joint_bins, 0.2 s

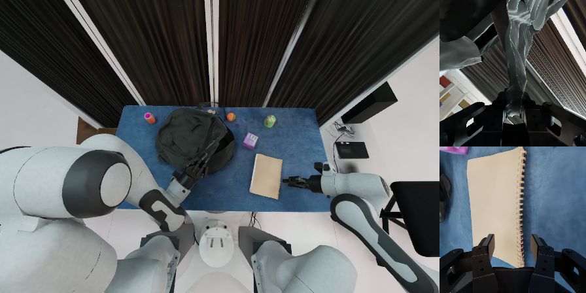R joints 47 -71 -106 -155 -54 129 -35, 323 -331 65, 13 61 -78, -17 -76 -63, 47. L joints 6 28 -8 -166 -144 75 5, 410 66 125, 81 -58 10, 41 67 62, 11. Camera 187 1 848, 36 0 -93, 4 -100 1

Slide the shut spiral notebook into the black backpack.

127 126 128 128 126 126 129 141 129 128 127 128 128 128 128 1
